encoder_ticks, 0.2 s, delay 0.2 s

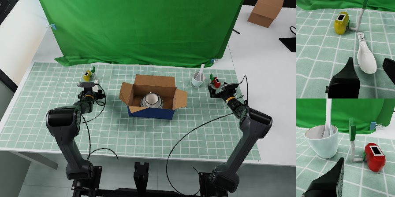R joints -23 131 -69 -55 -49 28, 542 -380 43, 90 30 -32, 31 -95 -1, 98. L joints 7 108 -46 0 -22 -1, 452 354 38, 79 10 -61, 12 -99 0, 60. Camera -121 29 938, 52 1 -85, 6 -100 3
1783,3544,1258,1417,1488,2361,98,2128,3276,1530,2052,1798,2034,60

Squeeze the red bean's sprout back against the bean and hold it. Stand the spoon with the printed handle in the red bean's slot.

1822,3605,1157,1436,1543,2387,99,2118,3333,1490,2007,1780,2063,60
